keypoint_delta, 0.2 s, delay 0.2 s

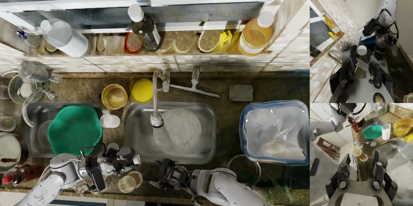R -173 1034 -149, -94 31 12, 24 41 88, 68. L -222 934 -97, 98 -5 17, 17 46 -87, 27. Camera 1290, -16 98 9, 99 16 0

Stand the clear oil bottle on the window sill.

R486549474499499493499489515 L506475496496522518499536503
